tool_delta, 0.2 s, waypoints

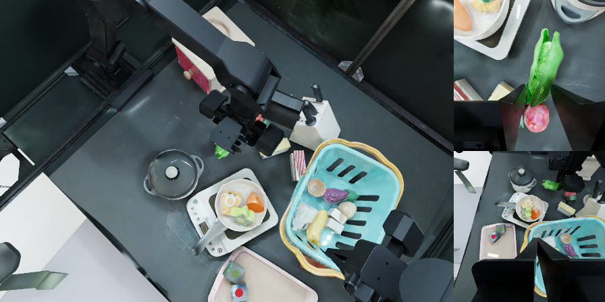R 172 475 -47, -47 82 34, 60 1 80, 0. L 36 656 200, -4 98 -17, -82 6 58, 30. Camera 735, 1 97 24, 100 -1 0

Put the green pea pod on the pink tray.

R500500500 L506514498507499462470
